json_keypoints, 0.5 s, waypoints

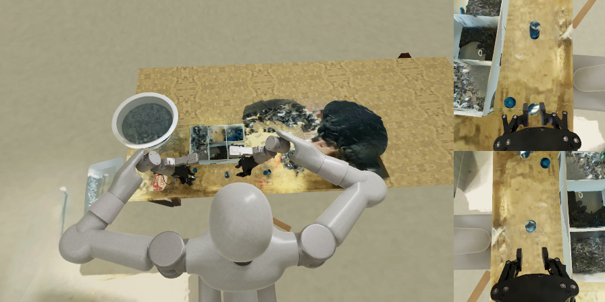R 374 -27 64, -2 56 -82, 100 4 0, 33. L 363 189 45, 8 -56 -83, -99 -14 0, 19. Camera -95 45 1158, 46 -2 -89, -5 -100 -1
{"right": {"points": [376.3, -94.3, 162.8, 347.1, -27.5, 63.8, 399.9, -25.6, 63.7]}, "left": {"points": [353.7, 256.1, 144.0, 343.7, 186.3, 45.0, 381.9, 191.6, 44.9]}}

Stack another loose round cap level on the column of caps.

{"right": {"points": [389.6, -197.1, 153.2, 354.1, -133.5, 54.2, 406.3, -126.3, 54.2]}, "left": {"points": [357.4, 166.5, 165.4, 352.3, 97.2, 66.4, 381.8, 101.2, 66.5]}}
